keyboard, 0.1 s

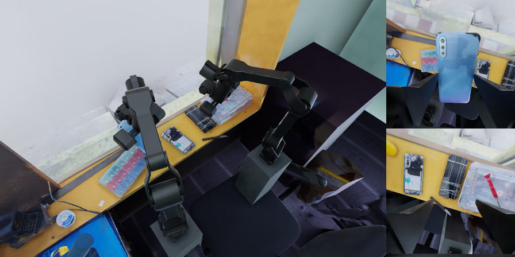R 90 768 657, -19 97 14, 59 0 81, 85. L -188 680 458, -25 95 17, 60 2 80, 72. Camera 903, 0 82 58, 100 0 0

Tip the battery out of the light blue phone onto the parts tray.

R> a25 f3 s13 k1 e1 l1 L> a21 r12 s12 i1 q1 j1 x3
